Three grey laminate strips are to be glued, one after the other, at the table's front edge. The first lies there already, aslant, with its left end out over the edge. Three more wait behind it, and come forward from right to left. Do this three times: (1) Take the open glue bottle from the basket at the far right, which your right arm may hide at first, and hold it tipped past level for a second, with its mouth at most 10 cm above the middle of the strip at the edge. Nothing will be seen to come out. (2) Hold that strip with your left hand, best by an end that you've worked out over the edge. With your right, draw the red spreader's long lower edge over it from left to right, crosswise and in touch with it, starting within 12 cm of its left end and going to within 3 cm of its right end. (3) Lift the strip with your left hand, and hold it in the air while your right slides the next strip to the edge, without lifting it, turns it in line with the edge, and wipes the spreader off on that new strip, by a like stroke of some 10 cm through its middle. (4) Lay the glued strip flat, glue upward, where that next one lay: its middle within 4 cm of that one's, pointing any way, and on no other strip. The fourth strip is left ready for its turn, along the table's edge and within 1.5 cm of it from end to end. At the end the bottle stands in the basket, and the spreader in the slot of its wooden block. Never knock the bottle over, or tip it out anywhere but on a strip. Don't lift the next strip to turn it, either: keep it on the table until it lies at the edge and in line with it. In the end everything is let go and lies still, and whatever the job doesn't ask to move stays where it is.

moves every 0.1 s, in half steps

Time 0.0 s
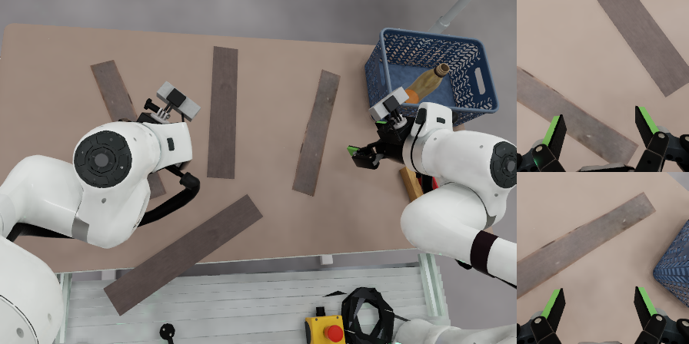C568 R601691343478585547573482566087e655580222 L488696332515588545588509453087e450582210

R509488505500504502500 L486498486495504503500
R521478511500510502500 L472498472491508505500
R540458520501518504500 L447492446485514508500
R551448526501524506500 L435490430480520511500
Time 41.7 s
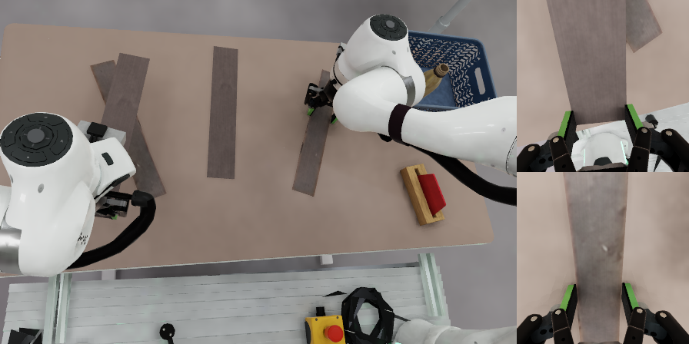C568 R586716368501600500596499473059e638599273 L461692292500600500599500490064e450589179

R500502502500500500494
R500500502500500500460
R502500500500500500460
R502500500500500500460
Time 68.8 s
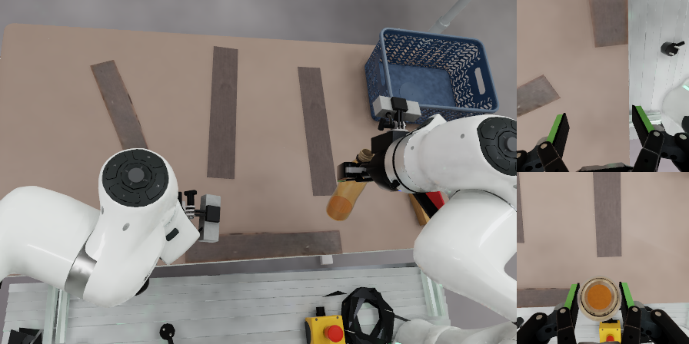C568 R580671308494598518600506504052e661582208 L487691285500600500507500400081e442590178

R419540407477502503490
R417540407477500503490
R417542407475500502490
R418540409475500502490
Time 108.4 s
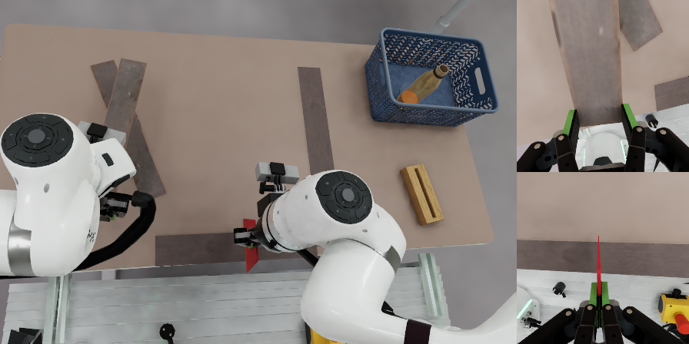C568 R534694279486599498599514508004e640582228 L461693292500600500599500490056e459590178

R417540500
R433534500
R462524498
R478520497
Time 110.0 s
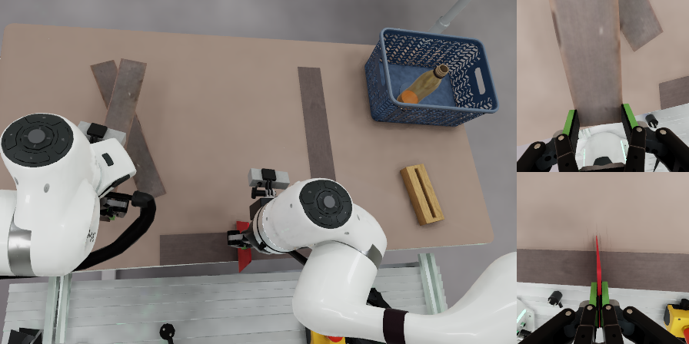C568 R536703280486599498599514507005e638583233 L461693292500600500599500490056e459590178

R548502503
R548502501
R550502501
R550502501
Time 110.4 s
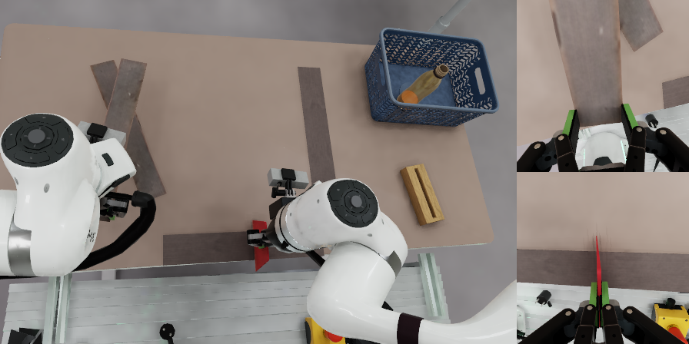C568 R545703281486599499599514507005e641582225 L461693292500600500599500490056e459590178

R548502501
R548504501
R540502500
R535504499
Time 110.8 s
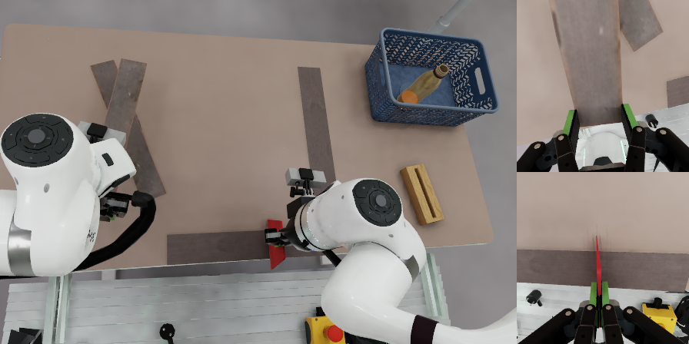C568 R553703282486599499599514507005e644581219 L461693292500600500599500490056e459590178

R521504497
R510502497
R504502499
R504502499
R504502499
R504502499
R504502499
R502502498
R502502498
R502502498
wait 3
R506484499 L517502511
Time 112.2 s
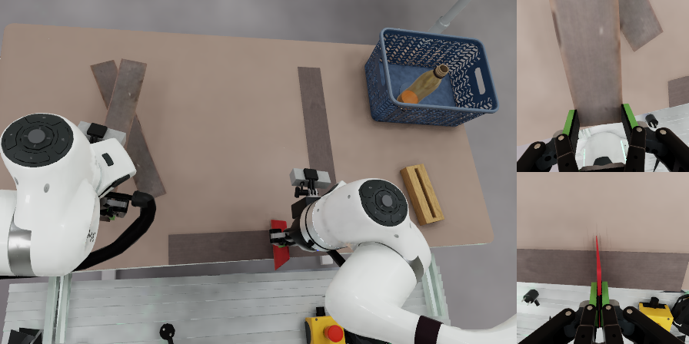C568 R556703282486599498599514508004e646582217 L461693292500600500599500490056e458590179

R512466500 L534504519
R529438510500498500495 L564508536
R542422518502496498495 L579510544
R578438534501494496495 L599512557
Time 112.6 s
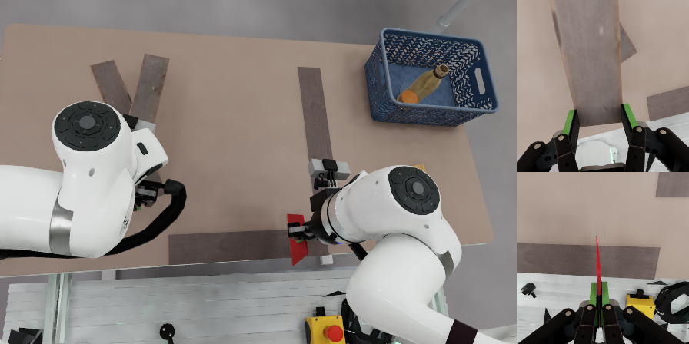C568 R564692284488599498599512510004e651582208 L475694299500600500599500490056e459586189

R603460541501494496495 L610514563
R622482550503494496495 L617514568
R620486550505494497495 L614514565
R617488545503494494495 L610512566
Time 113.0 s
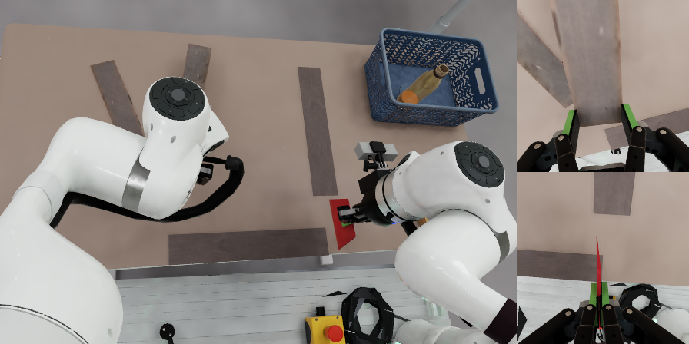C568 R589688293492600498599509514004e656584199 L499697312500600500599500490056e460583211

R620490548503492494495 L612514565
R620488550503492496495 L591540554
R620488550503494496495 L569566542
R620488550503494494495 L531572523
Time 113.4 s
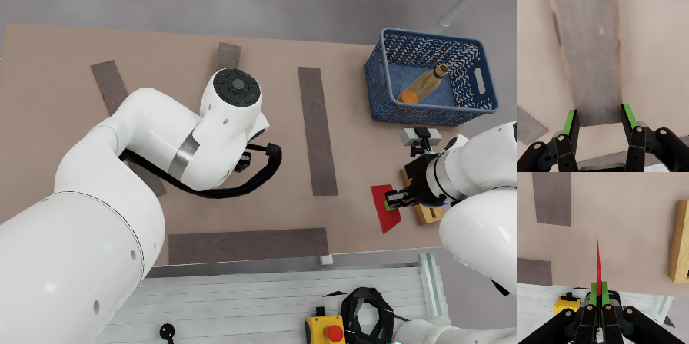C568 R615687303495600498598505519004e658585196 L517707322500600499599500490056e462585232

R620488550503494494495 L511560510
R622488548503494494495 L496536501
R624488550503494494495 L498526502
R606500548503494494495 L502514502502500500517
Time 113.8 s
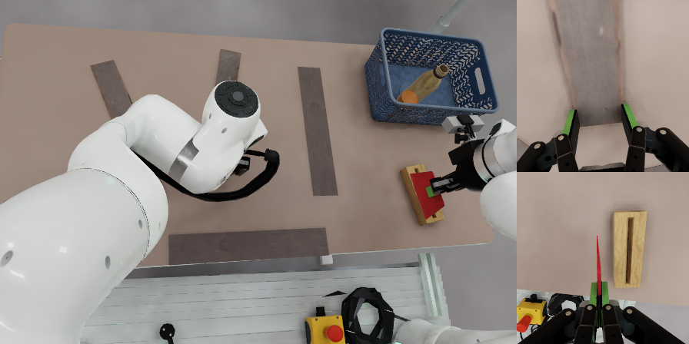C568 R641686312498600499597502523004e658584198 L517715322500600500599500490056e462587238

R591514544501496496495 L500506502502500500517
R550538530 L500500500502500500517
R522550517 L498500502500500502511
R499548508 L498500500
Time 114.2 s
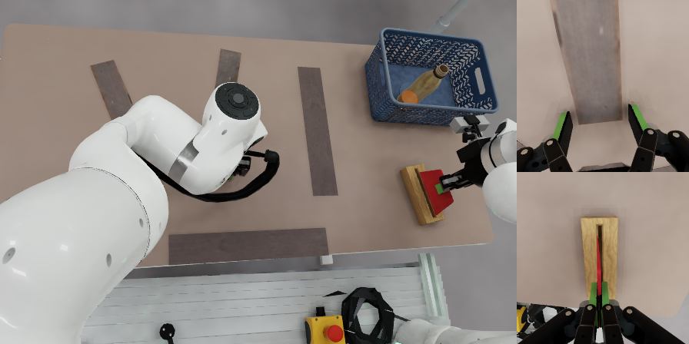C568 R650695315499600498597501525004e657582206 L517715322500600500599500490073e462587239

R499538508
R501526510
R501528510
R499512510504500499526
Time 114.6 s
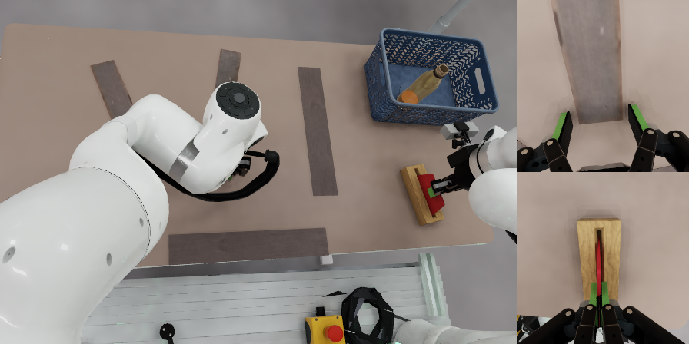C568 R650702315500600499597501525005e657582209 L517715322499600500599501490073e462587239

R499500510502500498526
R499498508502500498524
R501496508502500498514
R501496508502500500505
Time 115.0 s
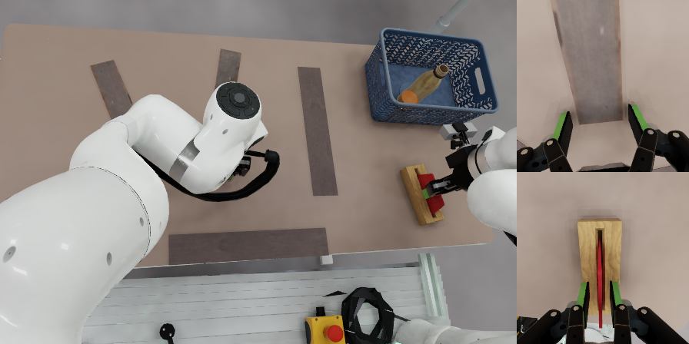C568 R650702315500600499597500525029e657582210 L517715323499600500599501490073e462587239

R501496508
R501496506
R499498504
hold
